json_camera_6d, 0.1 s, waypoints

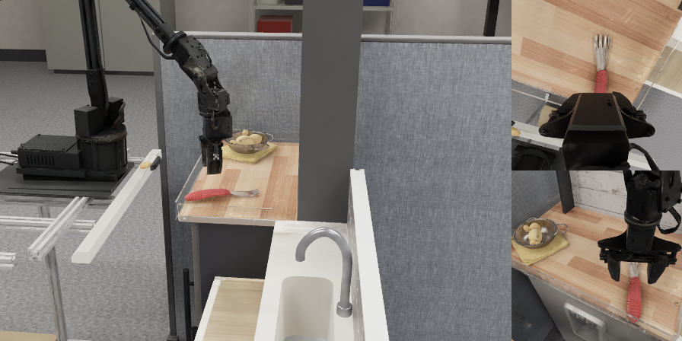R -81 -12 1104, 0 93 36, 26 35 -90, 40. Camera 463, 0 -93 -37
{"arm": {"position": [-0.081, -0.012, 1.104], "rotation": [0.966, -0.089, 0.244, 0.260, 0.348, -0.901], "gripper": 0.040}}

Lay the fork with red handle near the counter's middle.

{"arm": {"position": [-0.082, -0.001, 1.103], "rotation": [0.971, -0.082, 0.224, 0.239, 0.359, -0.902], "gripper": 0.040}}
